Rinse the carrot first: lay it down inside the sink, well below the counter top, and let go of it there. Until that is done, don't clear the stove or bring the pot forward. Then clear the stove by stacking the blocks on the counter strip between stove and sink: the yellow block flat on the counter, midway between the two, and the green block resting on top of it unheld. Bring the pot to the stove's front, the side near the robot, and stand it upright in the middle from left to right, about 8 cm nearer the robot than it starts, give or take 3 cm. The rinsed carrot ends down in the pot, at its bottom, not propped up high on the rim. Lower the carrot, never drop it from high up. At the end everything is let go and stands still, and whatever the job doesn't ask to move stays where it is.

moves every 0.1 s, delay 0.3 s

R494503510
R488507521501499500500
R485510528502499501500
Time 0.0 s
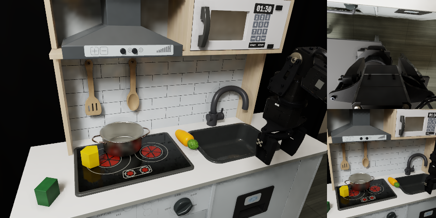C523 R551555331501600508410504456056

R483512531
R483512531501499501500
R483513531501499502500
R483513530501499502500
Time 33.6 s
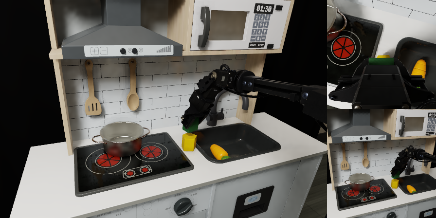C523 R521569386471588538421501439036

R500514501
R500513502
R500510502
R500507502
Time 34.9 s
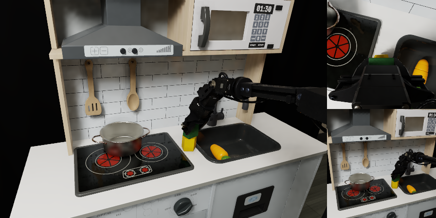C523 R521574386472588537420500439036

hold
R500500500500501500519
R500500500500500500519
R500500499500500500513
hold
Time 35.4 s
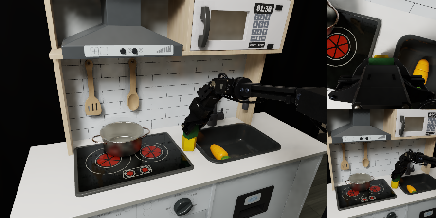C523 R521574386472588537420500440040

hold
hold
hold
R504485497
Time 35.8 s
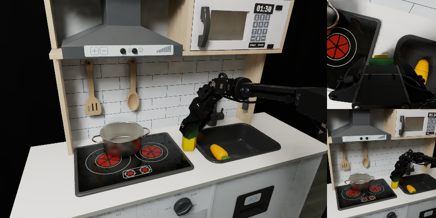C523 R521574386472588538420500440053

R507470494
R503466492500504500500
R497463491502508501500
R487471488501512499500
R478477486500515499500
R472487486500515500492
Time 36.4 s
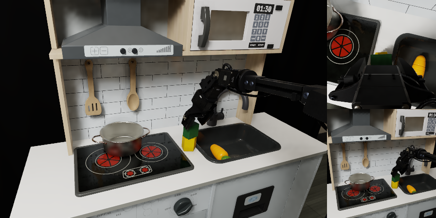C523 R523566384474589538416498446053

R471494488499516500492
R473500490498517499489
R474502492498517498493
R475508493497517498491
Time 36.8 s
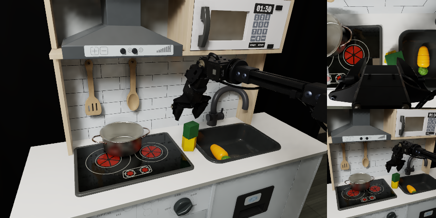C523 R514560380484589543405497470046

R475509494497517498494
R476510494497517498494
R475511495498518498500
R475513495497518498500
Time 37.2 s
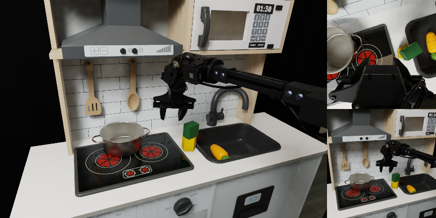C523 R505561377495590542400496497035

R476513496497516497500
R483510498498510498500
R487509498499507498500
R488506498499508498500
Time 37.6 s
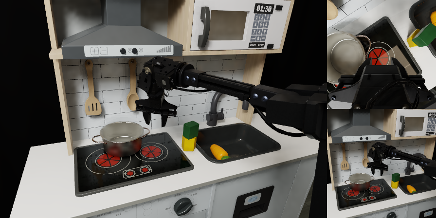C523 R495565376506592539403496524032

R488506498499507498500
R490506498499506499500
R494504498500504499500
R495503499500503498500
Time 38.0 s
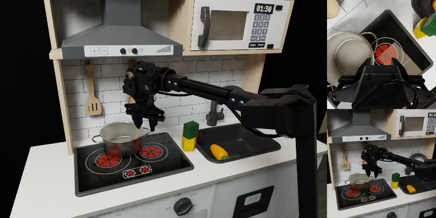C523 R490568375510593536406497533032

R494502499500503499500
R494503499500504499500
R494504499499504498500
R496503499
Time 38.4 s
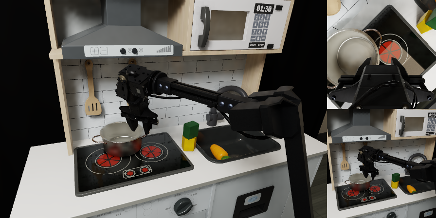C523 R487570375512593535407497538032

R498502499
hold
R500498499
R500498499
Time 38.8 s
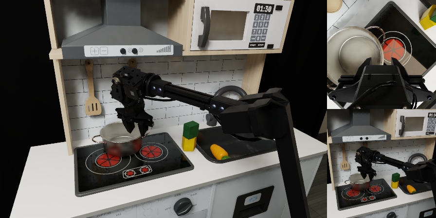C523 R486571375513593534408499540032

hold
hold
hold
hold
R504510505
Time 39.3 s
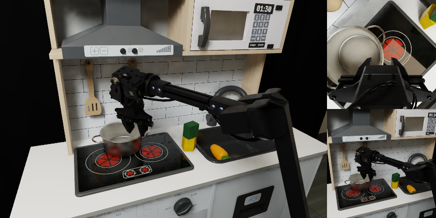C523 R486570375514593534409499541032

R507520510
R507523510
R506520509
R505515507
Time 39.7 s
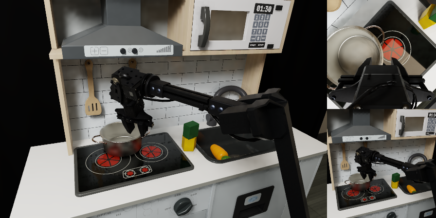C523 R486573375514593534408500540032

R503513505
R502508504501500501468
R502505503500500500468
R502502502500500500482
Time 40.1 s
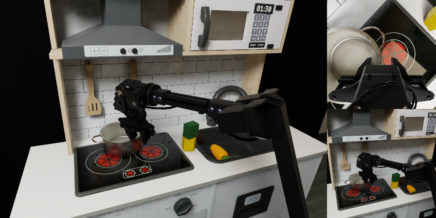C523 R487579377515593534408500540032

R502501502500500500492
R501501502500500500492
R502502501500500500492
R503485496
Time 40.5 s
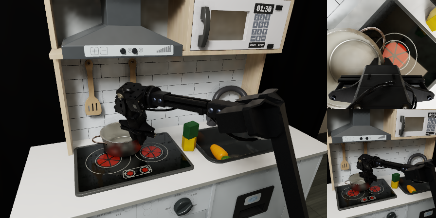C523 R487580378515593534409499541009

R503469490
R502475492
R499484496
R498489498
R498491498
R498491498
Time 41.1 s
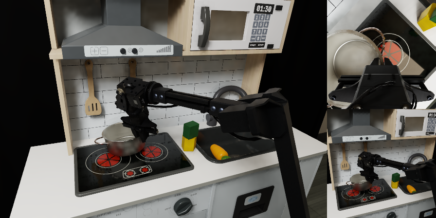C523 R489577377518593532409502542009

R498491498
R499492499
R498495499
R499497499
hold
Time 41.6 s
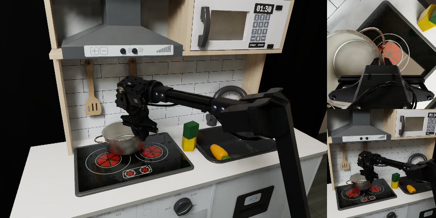C523 R489575376516593533409501542009

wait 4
R506502490
R513503480
R516502473
R513500476
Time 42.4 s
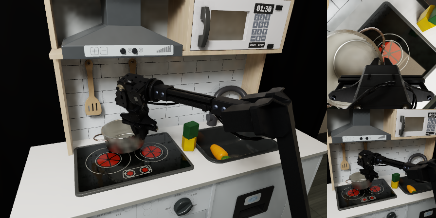C523 R490574375517593533409502541009

R509500482
R507504486
R506507489
R505508491
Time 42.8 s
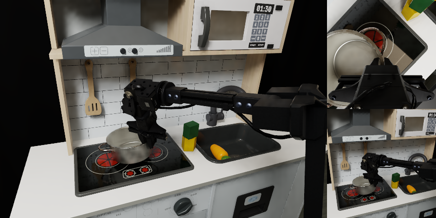C523 R495575365517593532409503541009

R504506494
R502507497
R501509499
R500510500
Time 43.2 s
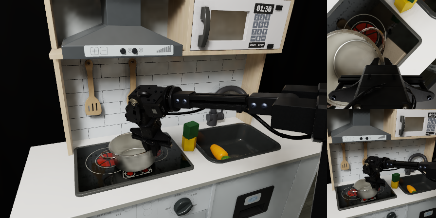C523 R497577361517593532409502541008

R501512499
R501513499
R502512499
R502510499
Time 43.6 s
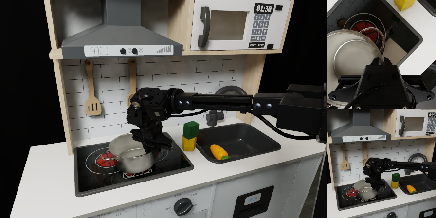C523 R497578361514593534409499542008

R501509499
R501508499
R501509499
R501507499
